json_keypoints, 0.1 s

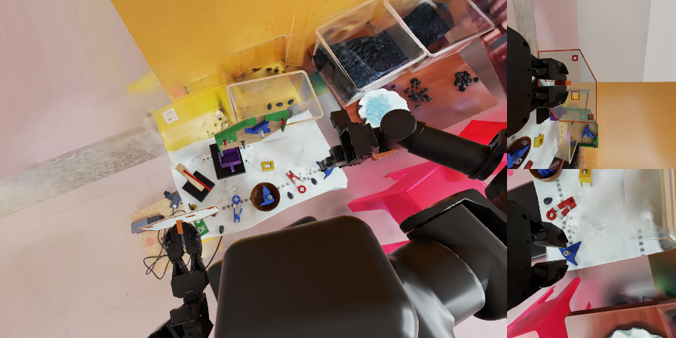R 250 -346 42, 0 0 -100, -26 -97 0, 29. L 261 185 237, 98 -20 0, -20 -98 0, 12. Camera 158 26 900, 24 -13 -96, -45 -89 1
{"right": {"points": [249.7, -345.7, 162.2, 256.3, -322.3, 42.1, 243.8, -369.7, 42.2]}, "left": {"points": [143.5, 209.1, 236.2, 257.8, 169.3, 236.5, 264.3, 200.8, 236.6]}}

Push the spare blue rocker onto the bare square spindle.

{"right": {"points": [250.1, -344.8, 155.0, 256.8, -320.6, 35.0, 243.9, -369.1, 35.0]}, "left": {"points": [143.5, 209.3, 236.1, 259.0, 175.3, 236.4, 263.1, 194.9, 236.5]}}
